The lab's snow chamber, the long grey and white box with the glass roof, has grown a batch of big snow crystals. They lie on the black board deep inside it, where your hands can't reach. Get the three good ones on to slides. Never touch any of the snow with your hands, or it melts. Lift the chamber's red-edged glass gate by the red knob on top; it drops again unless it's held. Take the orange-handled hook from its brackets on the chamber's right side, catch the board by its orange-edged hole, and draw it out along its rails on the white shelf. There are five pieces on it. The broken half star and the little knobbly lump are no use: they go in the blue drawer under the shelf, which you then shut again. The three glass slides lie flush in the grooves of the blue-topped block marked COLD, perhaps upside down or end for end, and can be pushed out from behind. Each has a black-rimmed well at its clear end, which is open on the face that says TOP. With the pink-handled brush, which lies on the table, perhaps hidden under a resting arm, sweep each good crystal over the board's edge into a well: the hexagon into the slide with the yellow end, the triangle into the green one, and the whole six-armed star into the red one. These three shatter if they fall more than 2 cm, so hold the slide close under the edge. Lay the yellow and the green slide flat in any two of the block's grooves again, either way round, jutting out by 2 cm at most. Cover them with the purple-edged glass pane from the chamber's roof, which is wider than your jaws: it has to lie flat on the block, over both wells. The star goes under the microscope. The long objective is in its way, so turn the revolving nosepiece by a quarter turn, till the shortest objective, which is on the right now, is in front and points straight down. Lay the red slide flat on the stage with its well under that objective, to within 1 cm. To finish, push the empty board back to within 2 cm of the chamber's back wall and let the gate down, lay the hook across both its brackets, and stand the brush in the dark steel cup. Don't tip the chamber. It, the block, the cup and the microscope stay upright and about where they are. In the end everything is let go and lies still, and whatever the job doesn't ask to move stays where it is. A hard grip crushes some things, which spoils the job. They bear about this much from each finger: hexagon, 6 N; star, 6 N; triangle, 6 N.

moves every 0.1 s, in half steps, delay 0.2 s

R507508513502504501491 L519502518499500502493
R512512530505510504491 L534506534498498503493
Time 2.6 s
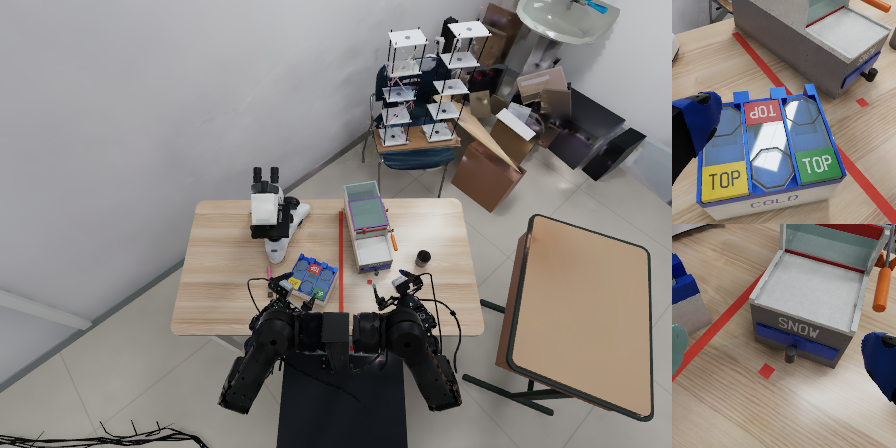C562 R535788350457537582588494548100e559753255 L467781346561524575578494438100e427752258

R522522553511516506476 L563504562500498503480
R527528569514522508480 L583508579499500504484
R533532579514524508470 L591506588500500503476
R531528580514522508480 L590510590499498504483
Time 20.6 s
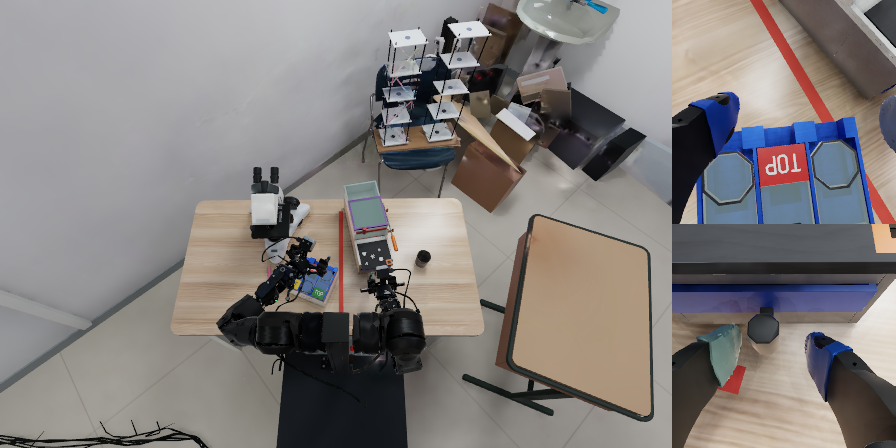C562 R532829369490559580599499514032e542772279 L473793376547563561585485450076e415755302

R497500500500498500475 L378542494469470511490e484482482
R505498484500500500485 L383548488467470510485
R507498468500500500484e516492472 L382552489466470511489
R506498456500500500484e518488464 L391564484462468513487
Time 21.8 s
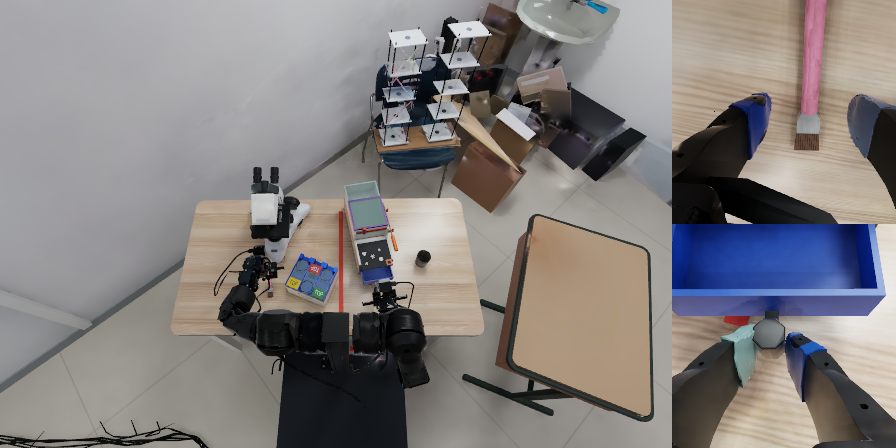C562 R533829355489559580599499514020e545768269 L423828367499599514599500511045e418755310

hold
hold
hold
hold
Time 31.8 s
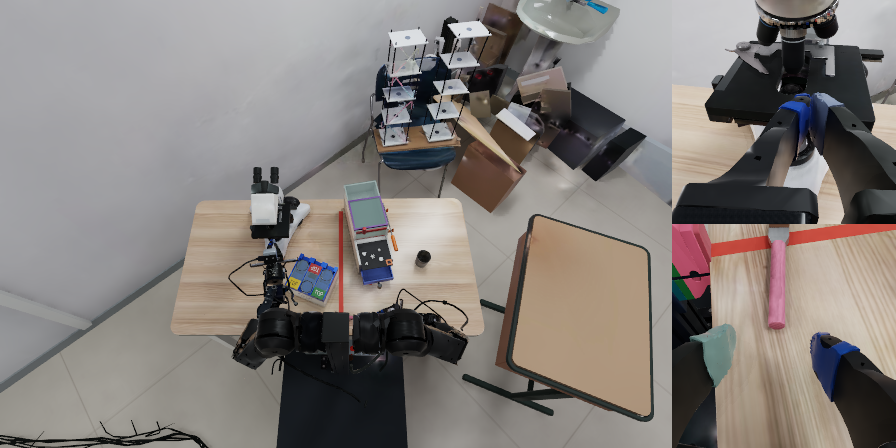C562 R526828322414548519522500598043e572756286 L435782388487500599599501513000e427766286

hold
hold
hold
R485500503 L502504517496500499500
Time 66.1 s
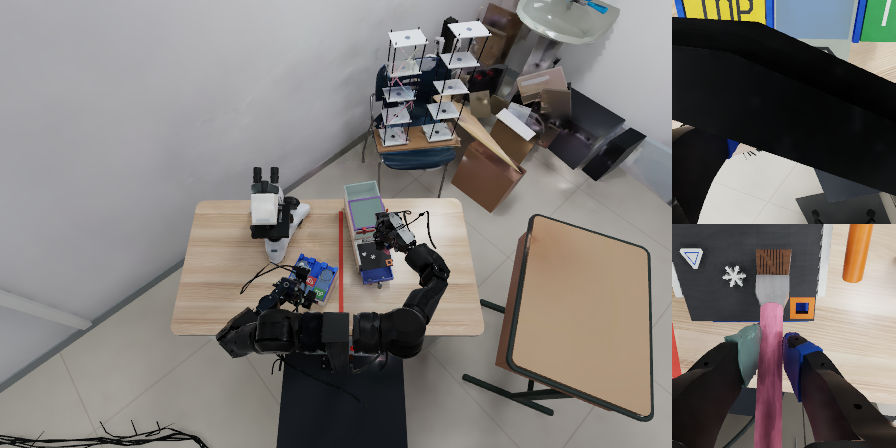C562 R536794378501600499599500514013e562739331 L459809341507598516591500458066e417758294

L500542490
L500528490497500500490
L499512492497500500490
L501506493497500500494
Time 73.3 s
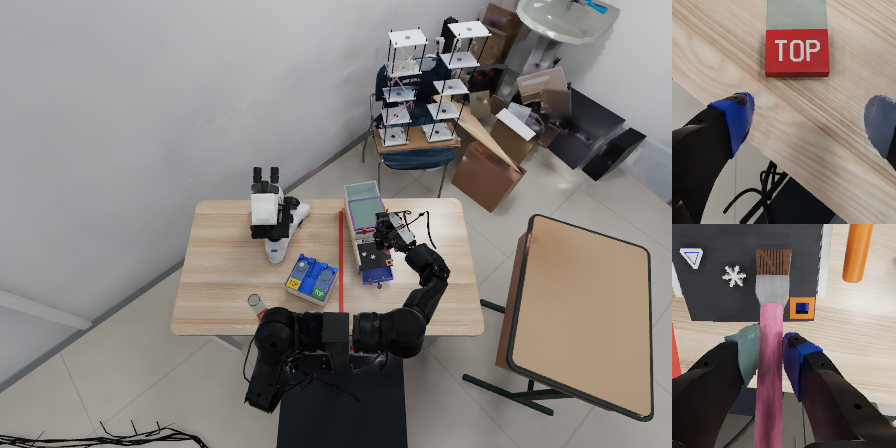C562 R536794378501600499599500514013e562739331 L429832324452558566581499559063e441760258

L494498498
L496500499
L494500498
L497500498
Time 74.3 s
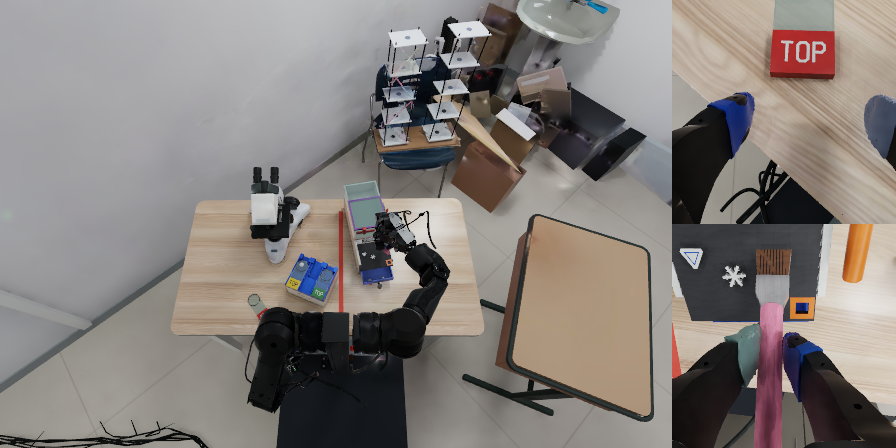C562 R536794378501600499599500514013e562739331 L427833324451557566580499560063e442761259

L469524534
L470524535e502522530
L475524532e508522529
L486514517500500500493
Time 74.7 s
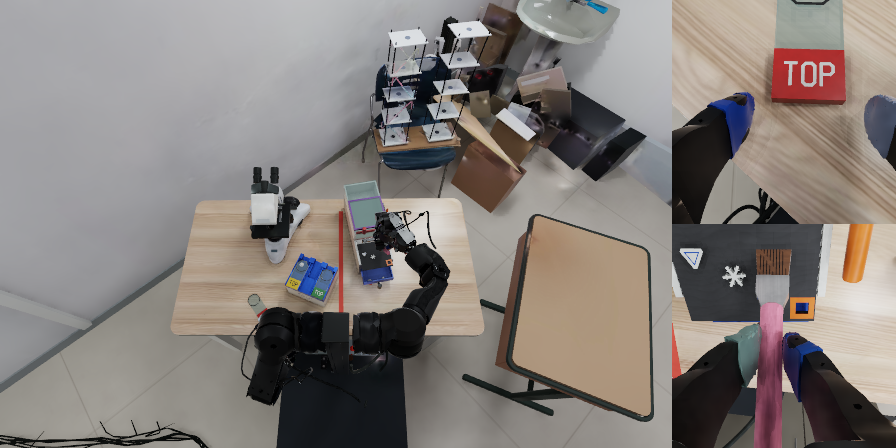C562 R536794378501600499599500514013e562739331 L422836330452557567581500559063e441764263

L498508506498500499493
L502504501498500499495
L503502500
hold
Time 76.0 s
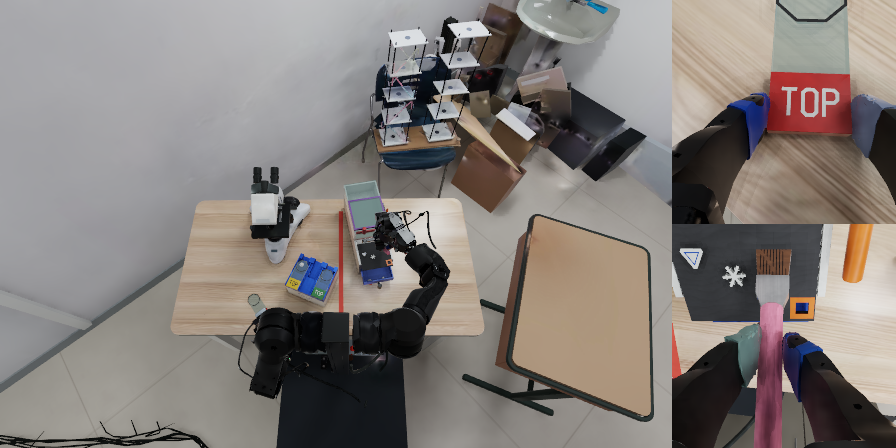C562 R536794378501600499599500514013e562739331 L420838333452556567581500559046e442766265

L500474500
L500468497
L498462503
L511450506506510502490
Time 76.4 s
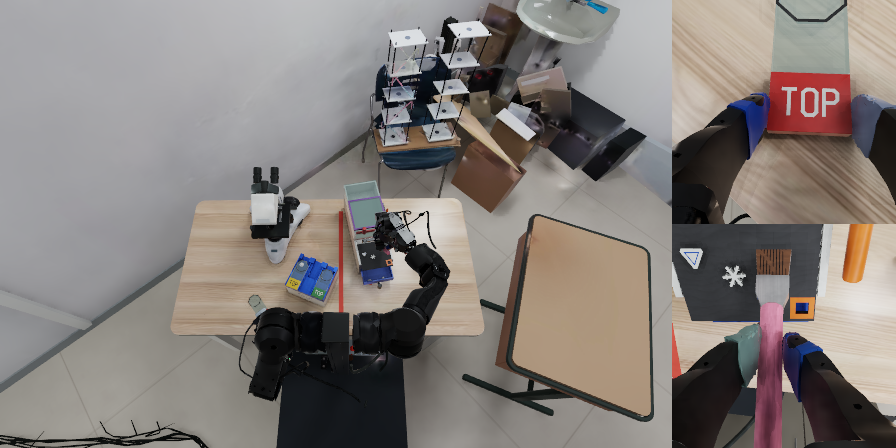C562 R536794378501600499599500514013e562739331 L421836331452559565581500559046e441764263

L524440506508518503490e498472463
L548418507510530503490e494456452
L565402508511536499490
L586400516508546499490
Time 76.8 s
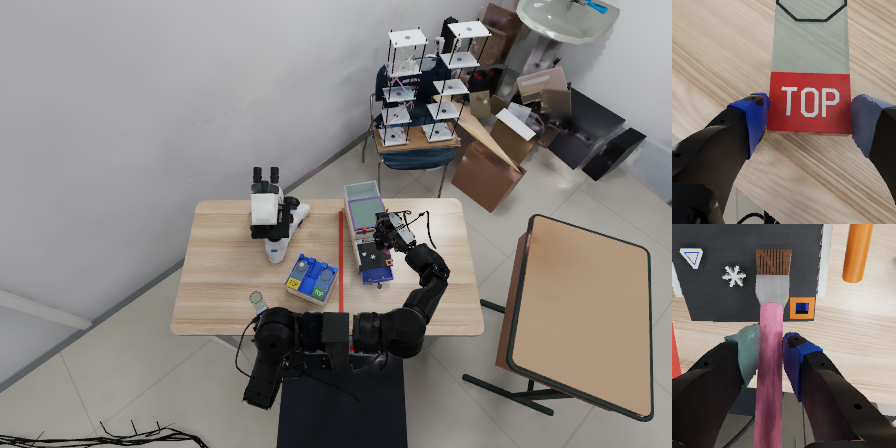C562 R536794378501600499599500514013e562739331 L426826331459557571587500550046e438758258

L596406524506550499490
L609422526501554496490e476468489
L614434526500556497490e484482498
L617452522498556496490
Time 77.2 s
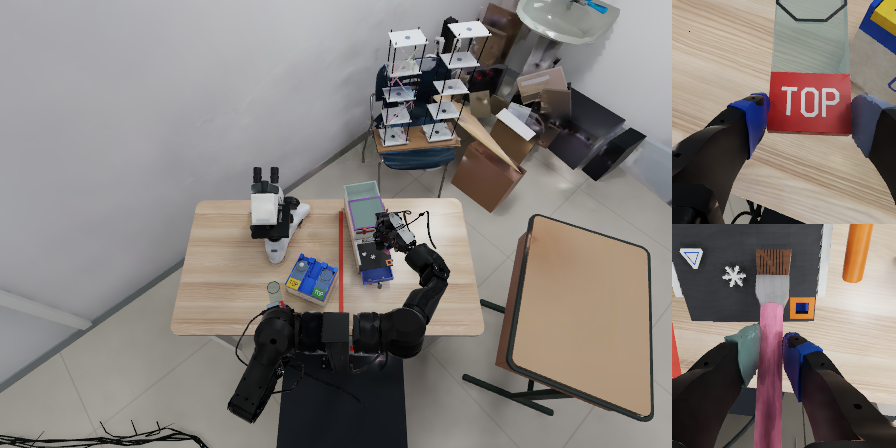C562 R536794378501600499599500514013e562739331 L444809335487557581599499517046e432750253

L619464519497558498490
L623478517497560498490
L625484516500560497490e498542542
L623500512500560497490e510550546
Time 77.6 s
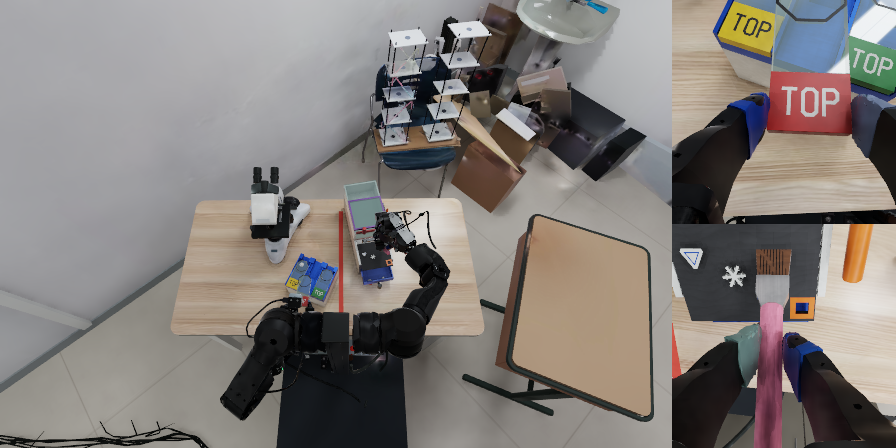C562 R536794378501600499599500514013e562739331 L467804337519562576598497478046e428752258

L623510512500558497490
L622524516503556500490
L621530521507556498490
L610538538509550495490
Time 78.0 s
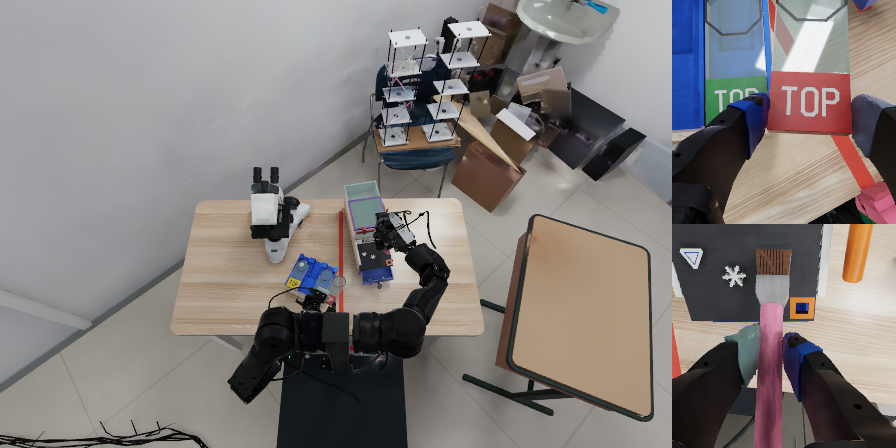C562 R536794378501600499599500514013e562739331 L491807338548564560580496440046e431762269

L601542553512544494490
L577534555515532494490
L556526546512522494490
L527514524507510498490
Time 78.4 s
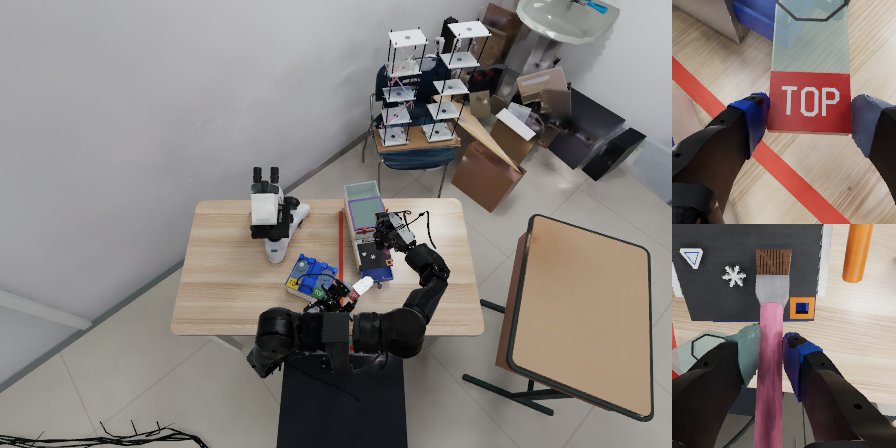C562 R536794378501600499599500514013e562739331 L511816346566558547558499419046e438771283

L511500509
L507492501
L507492501
L507492501
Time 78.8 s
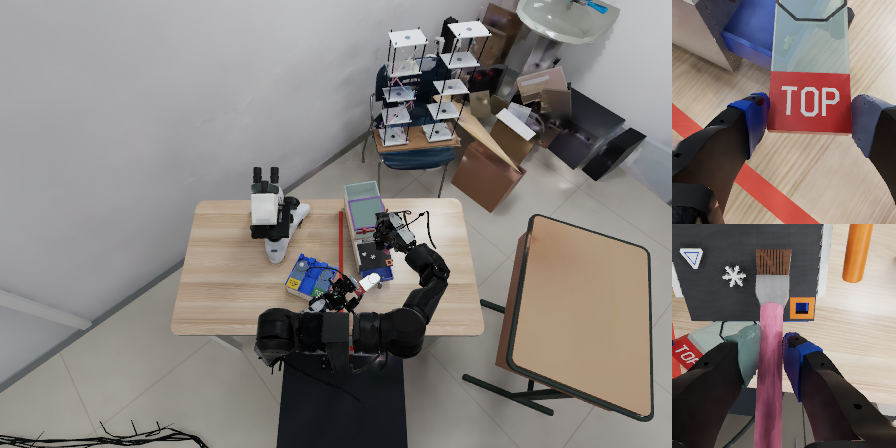C562 R536794378501600499599500514013e562739331 L513819349568558545555501416046e441773289

L506492499
L504494501
L503496500
L503496500
hold
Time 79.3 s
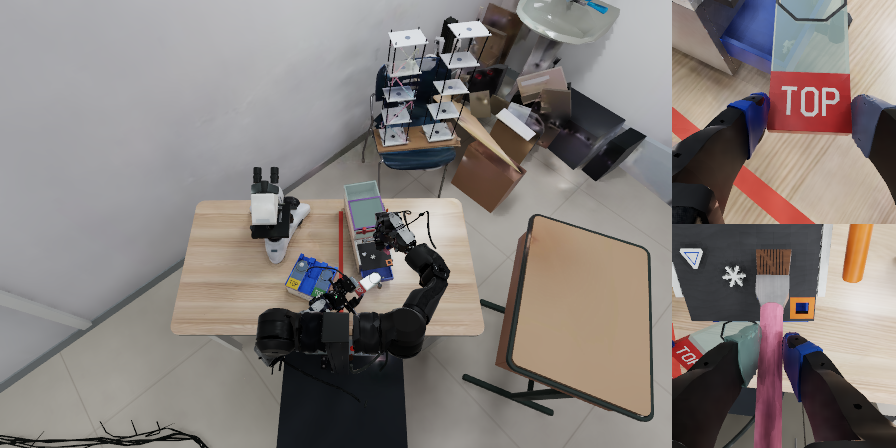C562 R536794378501600499599500514013e562739331 L514818349569557545555501416046e441773289

hold
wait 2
R488504499 L502496514
R478508496 L502494527
R465514490 L501492531
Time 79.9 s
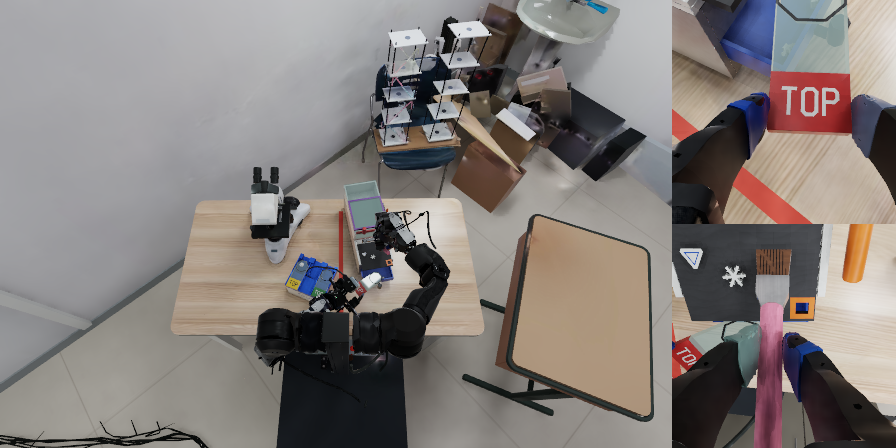C562 R536794378501600499599500514013e561739331 L514817349569556545554501416046e442773290

R454520487 L496492528
R465526486 L496492518
R483526489 L494490511
R496526492 L496494505
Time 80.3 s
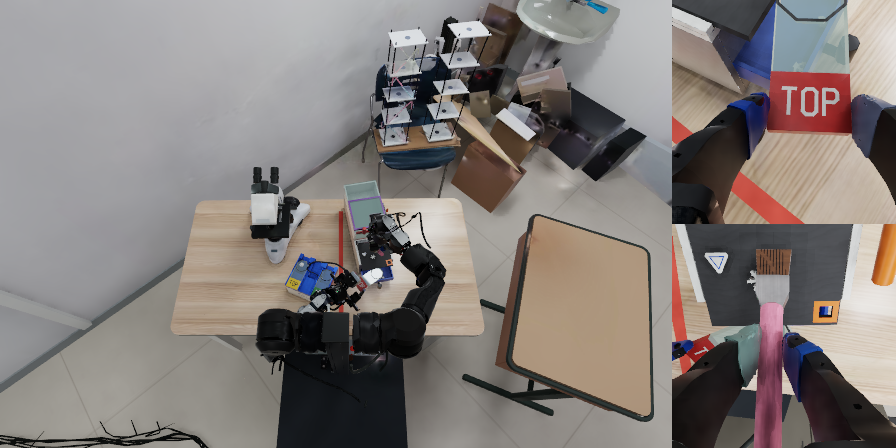C562 R528797377500600499599500515013e559741331 L515815354569556545554501416046e443773292

R501526493 L496496505
R501518493 L496498505
R499510494 L496498505
R502504484 L496498505
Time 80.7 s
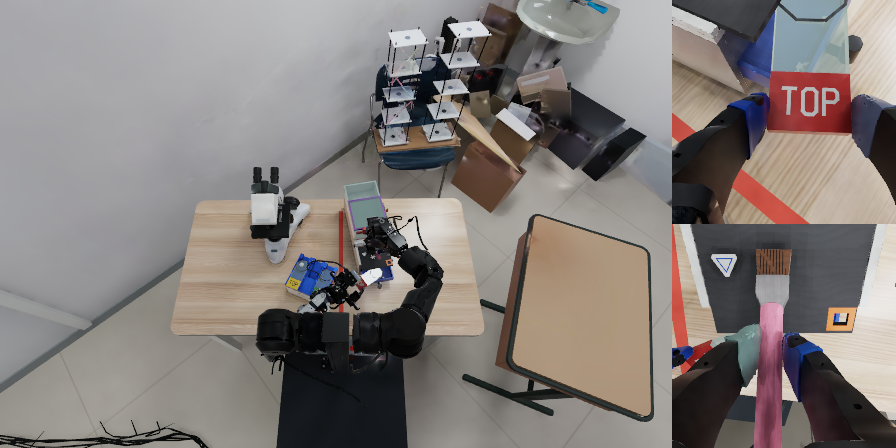C562 R528800376500600499599500514013e559742331 L515815354569557545554501416046e443773292

R503504470 L496498505
R505504461 L496498505
R511506460 L498498506
R509504459 L499498504
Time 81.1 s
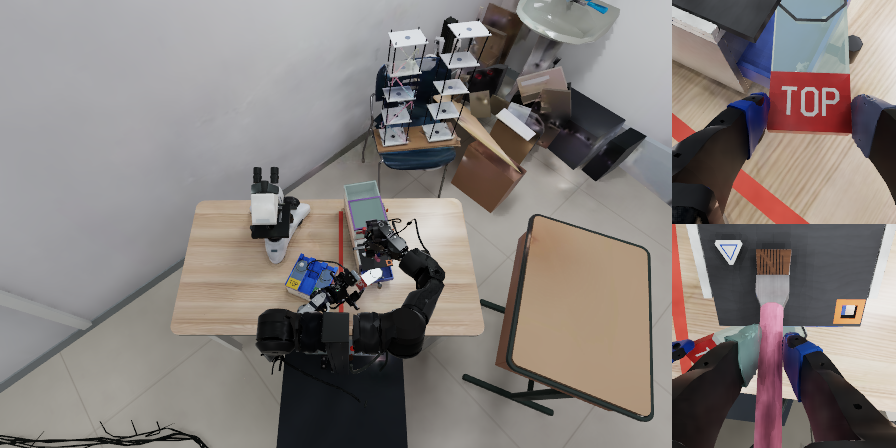C562 R528800372500600500599500515013e561743329 L515815354569557544554500416046e443773292

R509504459 L499498504
R509504459 L499498504
R508504461 L499498504
R507502465
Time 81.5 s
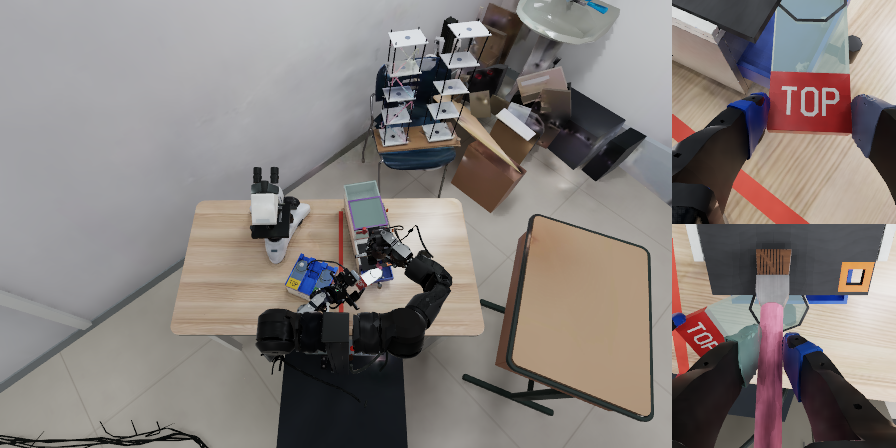C562 R529800365500600500599500515013e566743325 L515815354569557544554500416046e443773292

R508500471
R506500482
R505502491
R502486504
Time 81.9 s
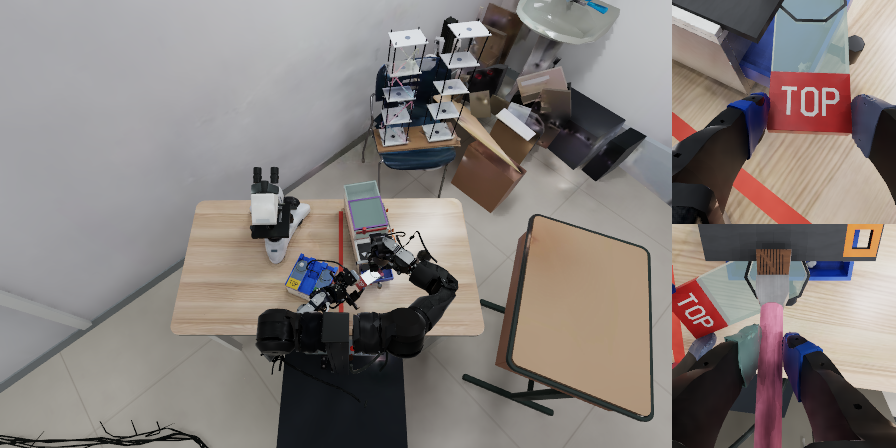C562 R530800360500600500599500515013e568743322 L515815354569557545554501416046e443773292

R503470515
R526468528
R548476532
R553486526
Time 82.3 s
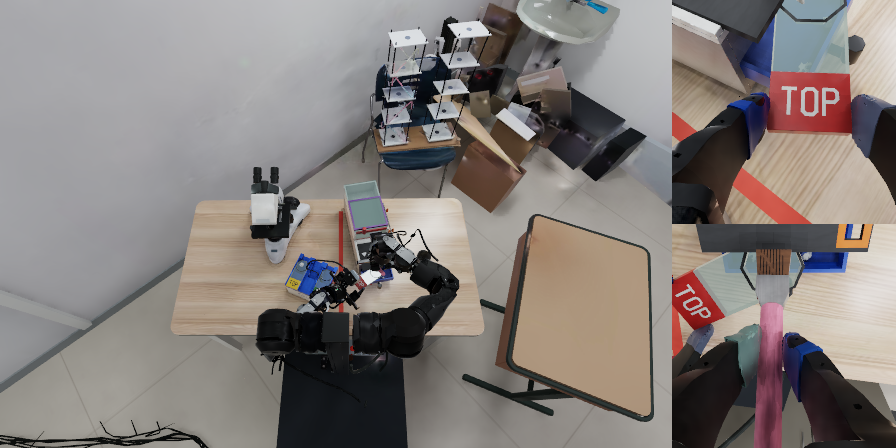C562 R531796362500600499599500516013e569742323 L515815354569557545554501416046e443773293

R545490520
R523494510
R509496505
hold
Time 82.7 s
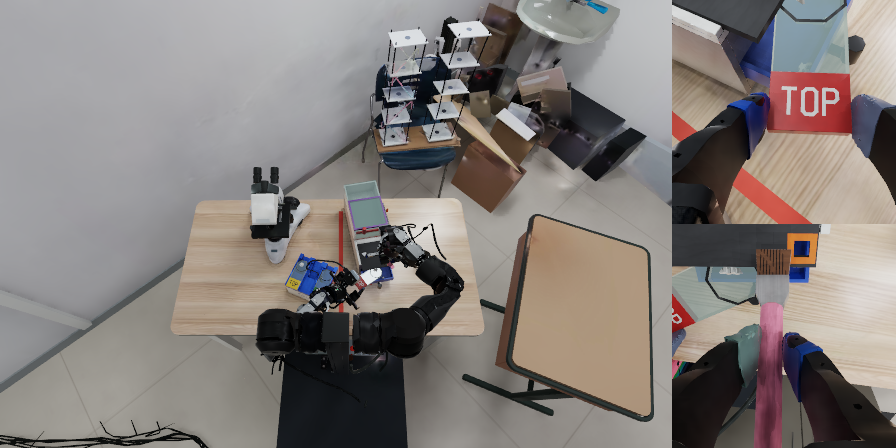C562 R540794365501600499599499515013e571739322 L515815354569557545554501416046e443773293

hold
L501504493
L503510487
L505510471
L508510458
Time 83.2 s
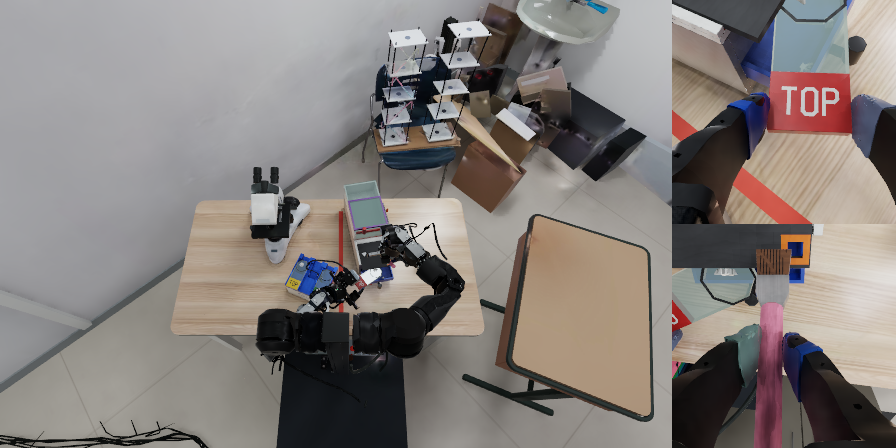C562 R540794365501600499599499515013e571739322 L514815354569556546555501416046e443773292

L508506463
L510506475
L505506484
L504508485
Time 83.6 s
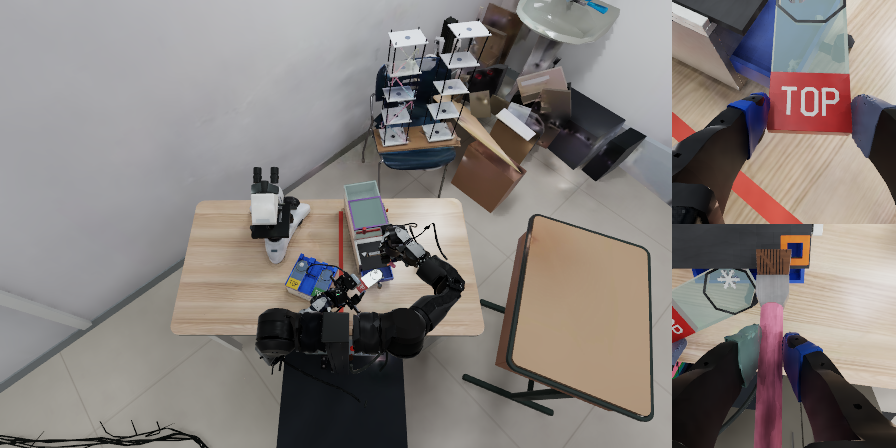C562 R540794366501600499599500515013e571739322 L515815351569555547556501417046e442773290

L504508485
L504508485
L501506488
L502504491
L501504493
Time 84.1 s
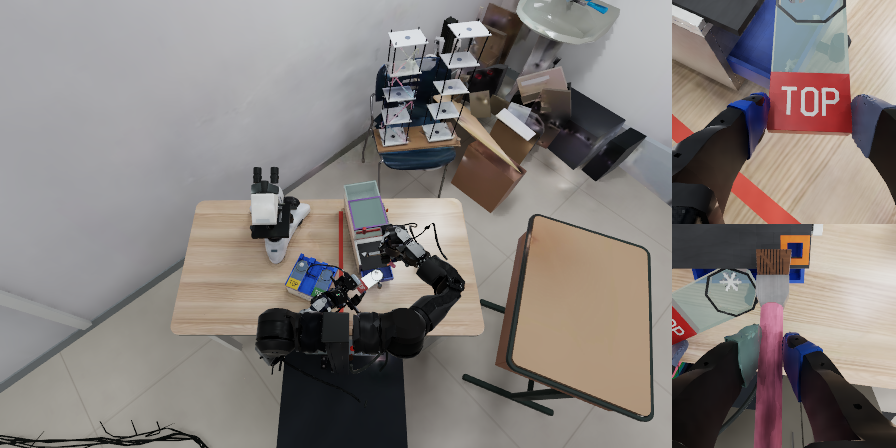C562 R540794366501600499599500515013e571739322 L515815351569555546555501417046e442773289

L500504497
hold
hold
hold
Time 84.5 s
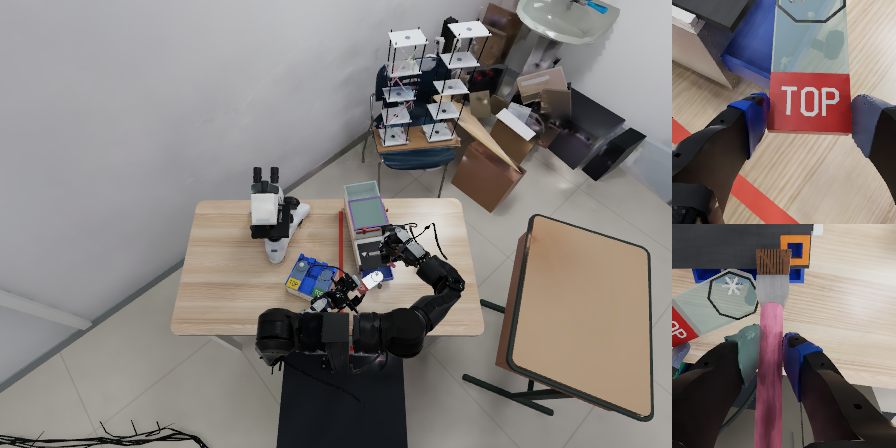C562 R540794366501600499599500515013e571739322 L516815350569556546555501416046e441772288

L482486491501496498490
L464472485504492495490
L432452480505484494490
L411434481507478491490
L397432496508472493490
L393440508506468495490
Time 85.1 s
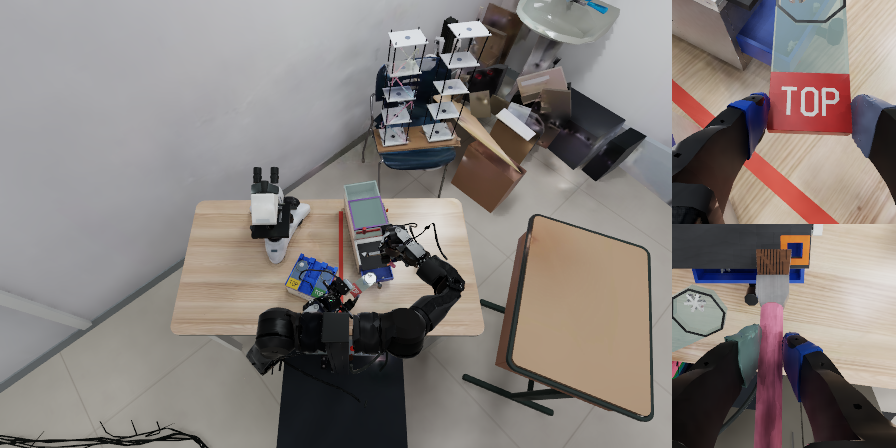C562 R540794366501600499599500515013e571739322 L504808345567552553562501421046e433768281

L389446525505464496490
L387452531503462500490
L388456540503460500490
L387458541503458500490
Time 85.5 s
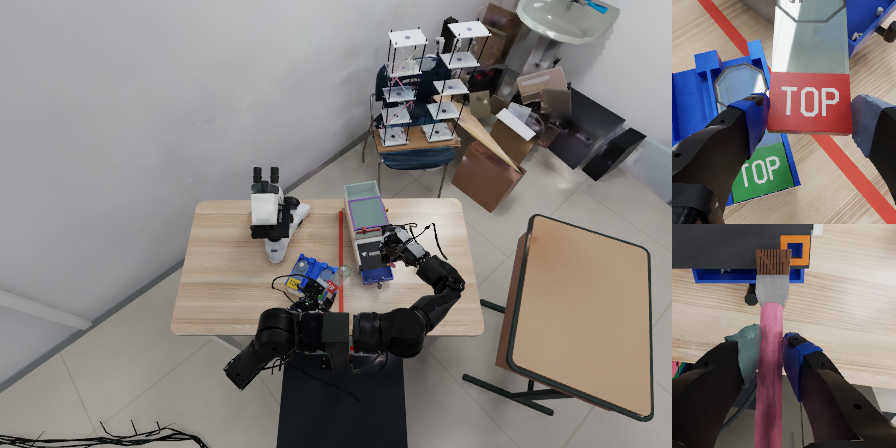C562 R540794366501600499599500515013e571739322 L482798348553551568579500438046e423759272

L384462544502458501490
L386464546502458501490
L385468547499458502490e501496493
L385470547496458502490e504504501
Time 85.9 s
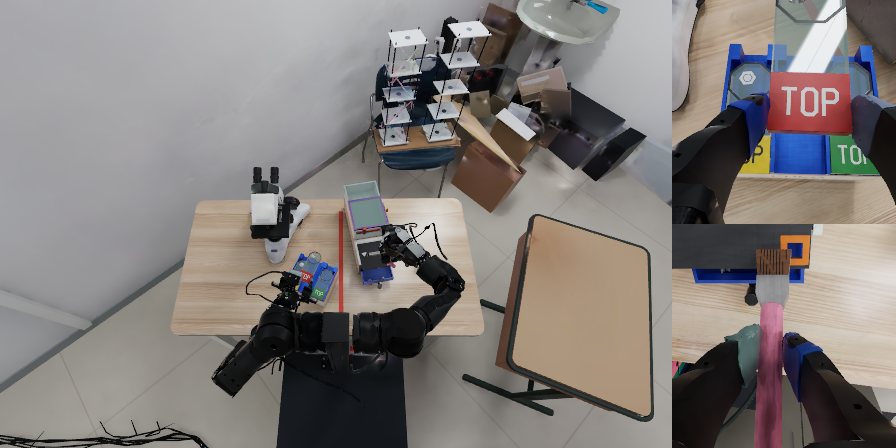C562 R540794366501600499599500515013e571739322 L460791357532551580593499464046e419753269

L384476554496458502490
L388482560495458504490
L414490565498468503490
L446492567500482503490
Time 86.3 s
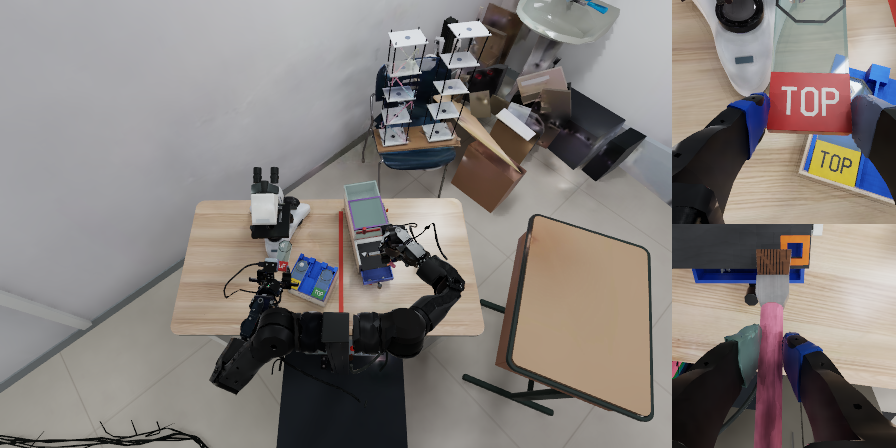C562 R540794366501600499599500515013e571739322 L438788366508556583600499491046e418754272

L473500570502492501490
L489504570
L496504558
L498500544
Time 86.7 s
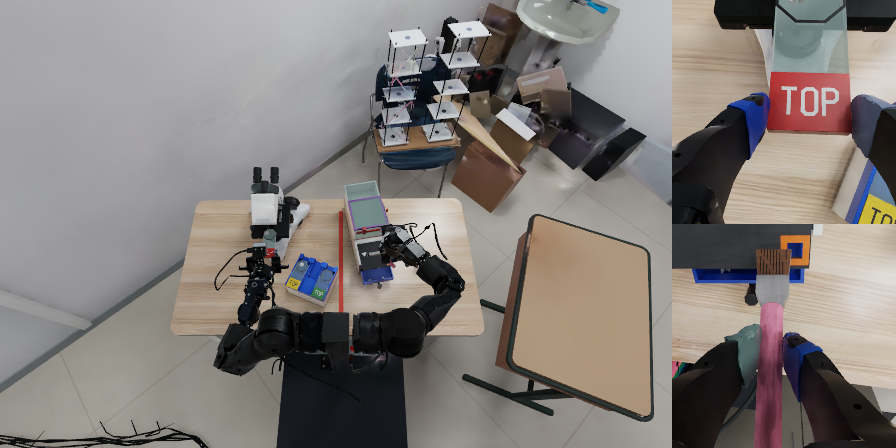C562 R540794366501600499599500515013e571739322 L431788379500556583600500499046e418759282

L500500523
L498498509
hold
hold
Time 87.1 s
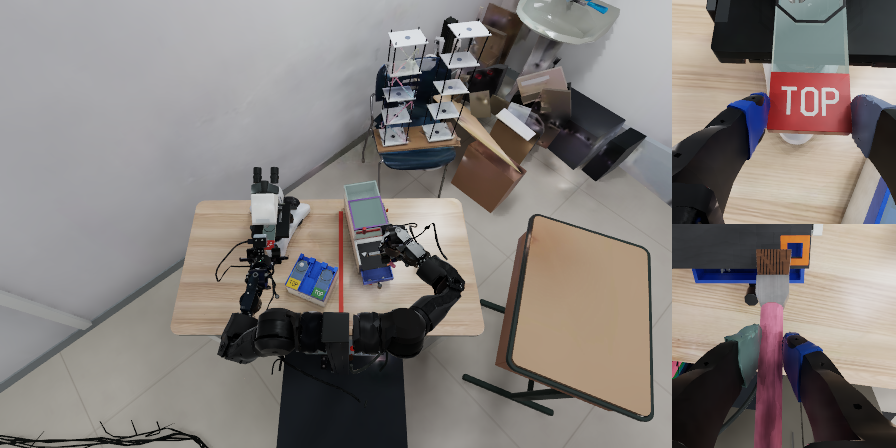C562 R540794366501600499599500515013e571739322 L431789384500556583600500500046e419760289

L498498503
L498498503
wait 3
L501500516
L502502530500498500490
L501502534
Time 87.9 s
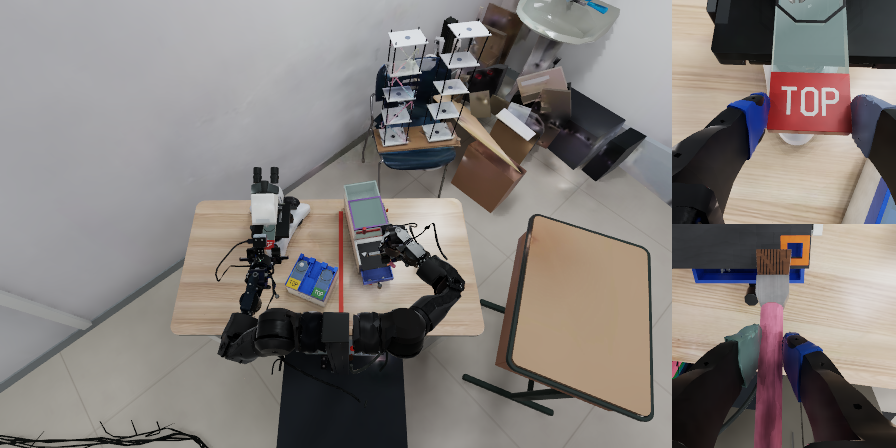C562 R540794366501600499599500515013e571739322 L430788386500555583600500500046e419761290

L503506532
L498512519
L501516506
L500512500497500500519
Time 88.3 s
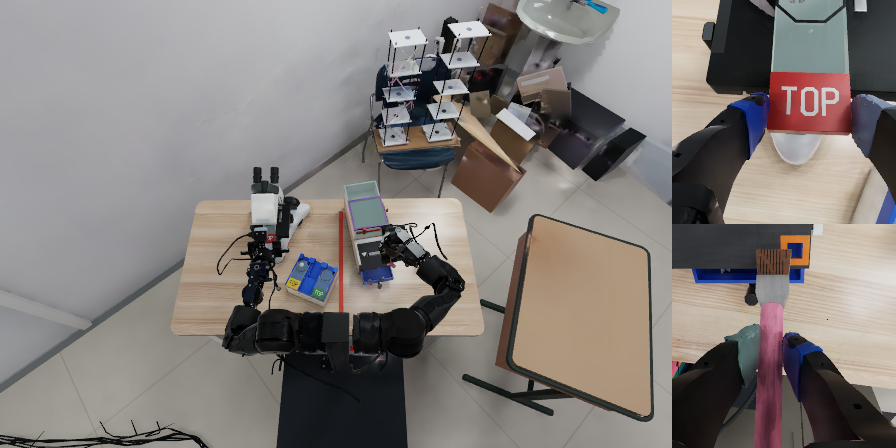C562 R540794366501600499599500515013e571739322 L431789392499555583600500501046e421762295

L501504498499500502519
L500502500500500500517
L500506497
L501506496
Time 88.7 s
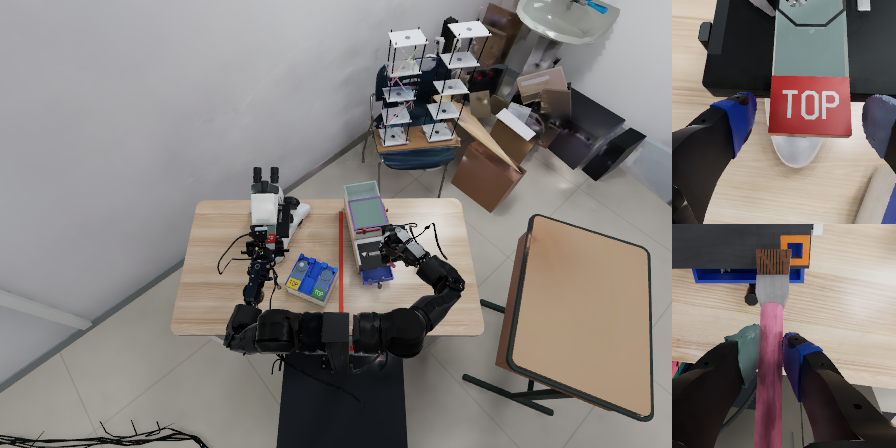C562 R540794366501600499599500515013e571739322 L431790392499555584600501501064e421762295

L501506496
L500504497
L500504497
hold
L499500484
L499498472
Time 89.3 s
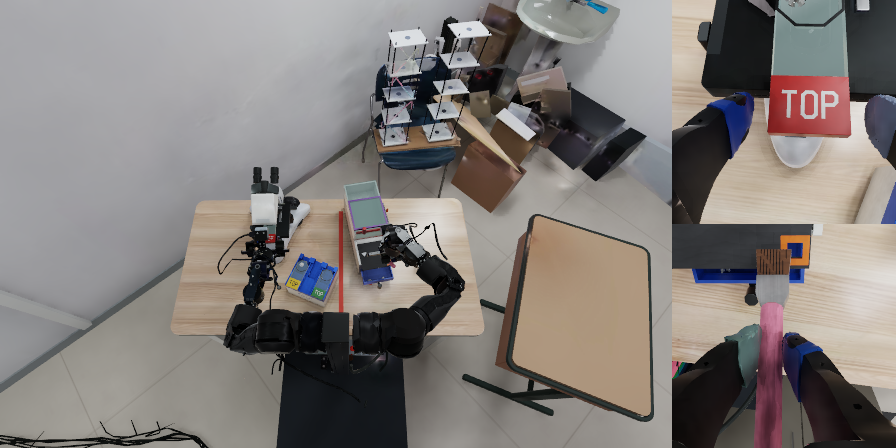C562 R540794366501600499599500515013e571739322 L431790392499555583600501501064e421762294

L505494451
L505490438499500502500
L549506437489510504482
L586518445482516506482
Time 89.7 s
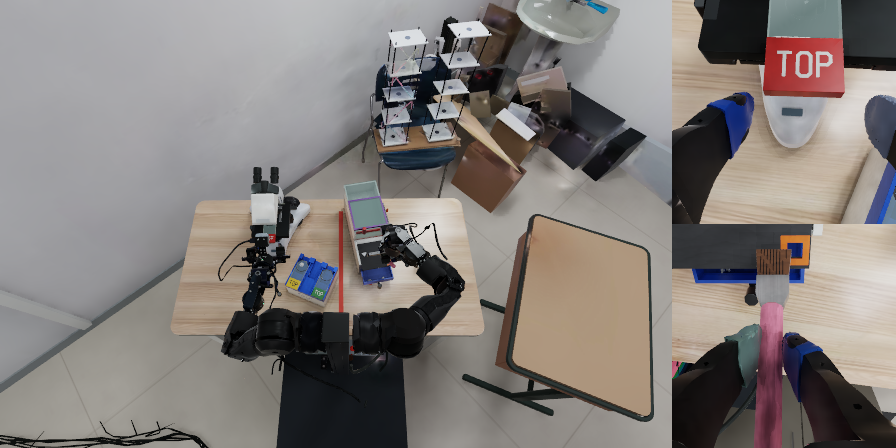C562 R540794366501600499599500515013e571739322 L432791383500557582600500501064e421762289

L619528461479526504471
L626534471478528503480
L625532489478528503471
L626532494478530503480
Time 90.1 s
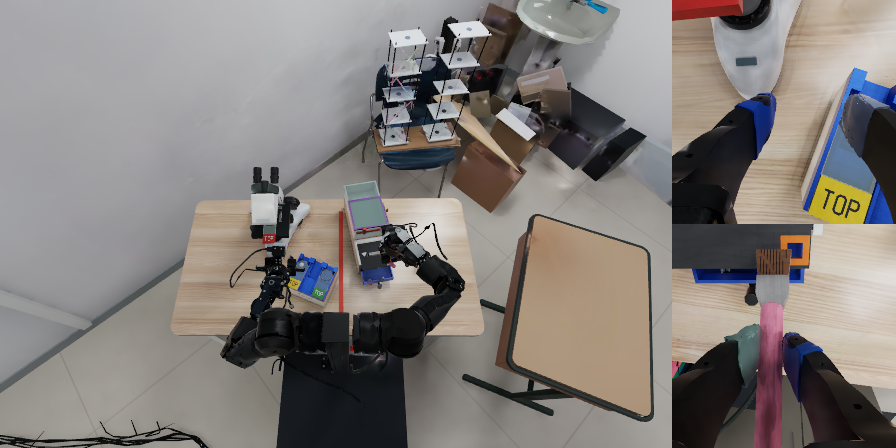C562 R540794366501600499599500515013e571739322 L451797373508569572599504486030e423763289

L624536497476530504480e565534563
L622538496475530506489e573530562
L608544501479524504500
L586548506485520503500
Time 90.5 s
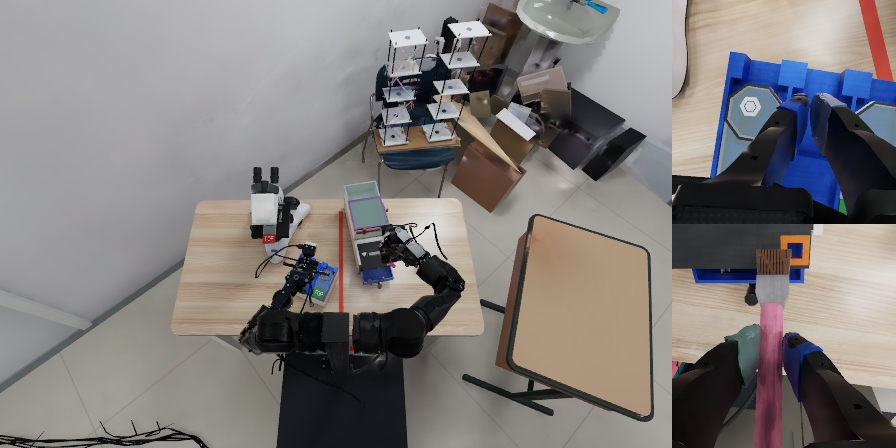C562 R540794366501600499599500515013e571739322 L477805371519580556594501466000e433769299

L542554505489510504500
L512554507
L490534490
L484514472
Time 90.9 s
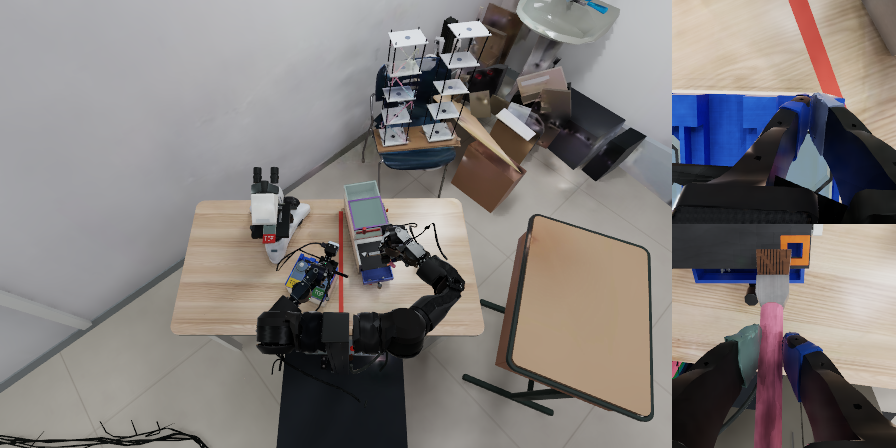C562 R540794366501600499599500515013e571739322 L488814372523584548591500458000e441771305

L485500463
L480502464
L478502463
L478502463
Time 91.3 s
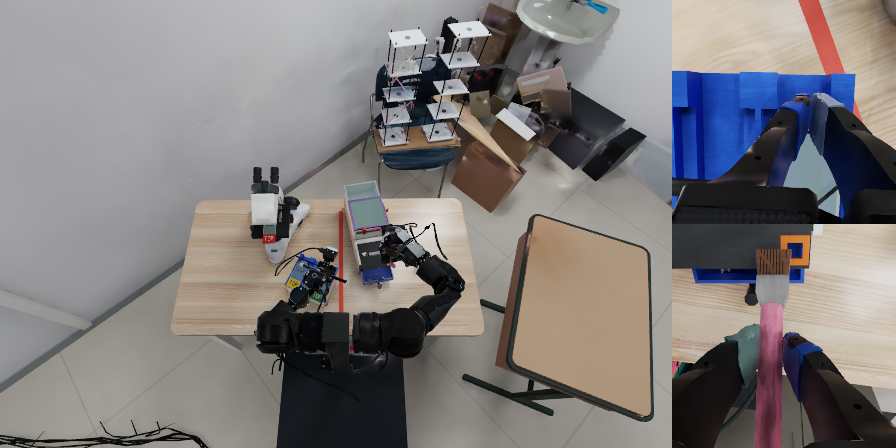C562 R540794366501600499599500515013e571739322 L486815367523584549590500457000e439771301

L484504475
L491506488
L492490497
L494474498
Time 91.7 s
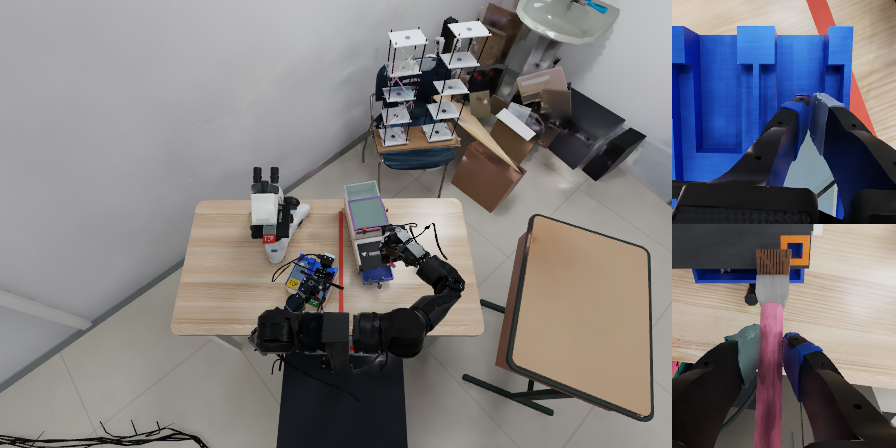C562 R540794366501600499599500515013e571739322 L484815363524584549590500457000e436771297

L488464486504500498514
L482458474511500496511
L467476444514498495529
L462488425515498494522
